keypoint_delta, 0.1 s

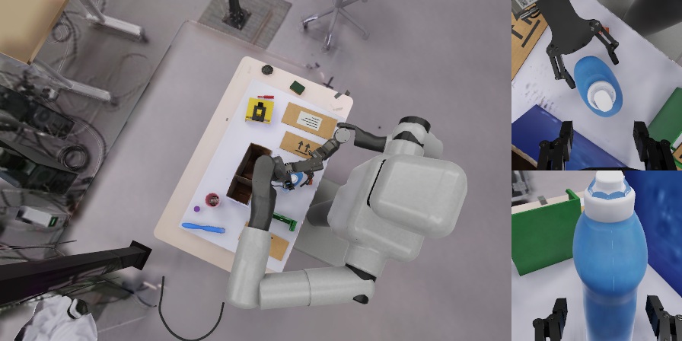R 176 1154 187, -73 26 -64, -66 0 75, 72. L 130 1000 165, 34 94 7, 20 0 -98, 56. Camera 1240, 0 98 19, 100 0 0

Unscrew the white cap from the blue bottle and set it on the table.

R492501495500500500500500500 L500500500499500504501500496
